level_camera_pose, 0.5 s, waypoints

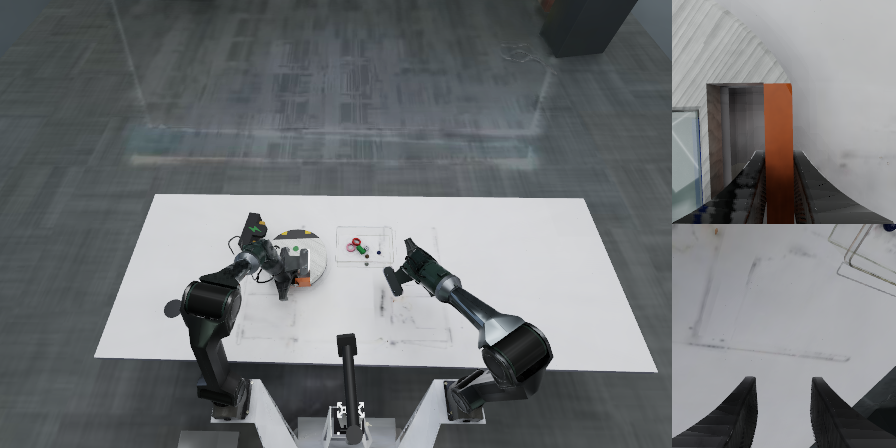R 221 911 425, 23 89 40, -39 -29 88, 30. L -149 1013 429, 30 95 2, 4 1 -100, 13. Camera 1059, -2 85 53, 100 2 0
R555728356523589540461471588030 L463753357530595502504501400013

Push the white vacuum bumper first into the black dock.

R555728356523589540461471587030 L467753379530595505515501401000
